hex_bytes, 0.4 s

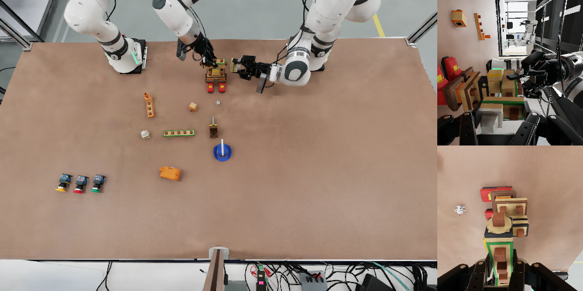R -34 763 696, 51 86 0, 1 -1 100, 32. L 56 780 689, -97 -1 23, 1 -100 1, 64. Camera 928, -2 94 33, 100 2 0

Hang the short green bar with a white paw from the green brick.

800800800800800800FFF80680780A7F27FF7F7BD4
